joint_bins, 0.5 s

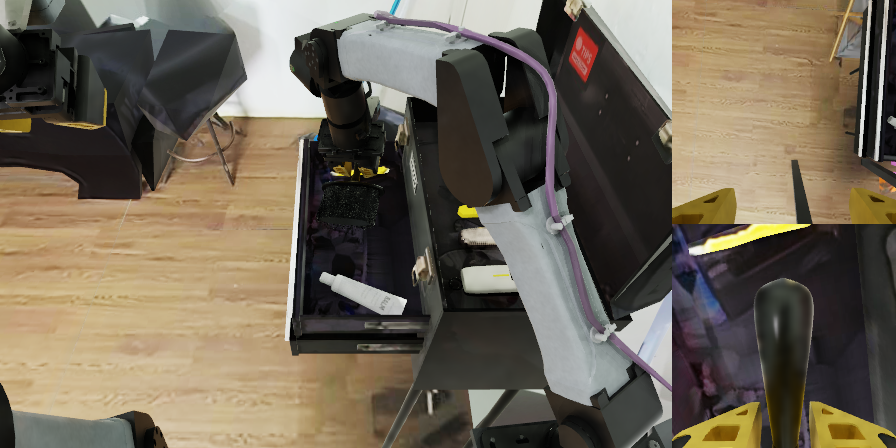R joints 27 140 122 -70 12 44, 446 -42 43, 13 -18 -98, -30 -95 13, 20. L joints 12 78 97 -83 6 11, 276 271 305, 44 -1 -90, -1 -100 0, 52. Camera -79 45 563, 62 -6 -78, -10 -100 0

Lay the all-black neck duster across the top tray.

124 108 145 107 129 107 21 128 128 128 128 128 128 144
